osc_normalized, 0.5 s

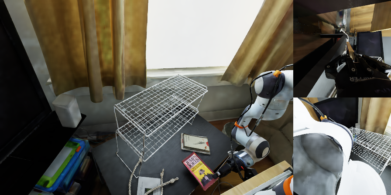R 211 -59 80, -4 96 -29, 1 29 96, 16. Camera 47 461 868, 72 -32 -62, -36 -93 7

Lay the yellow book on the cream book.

[0.001, -0.001, 0.001, 0.003, -0.002, 0.004, 1.00]
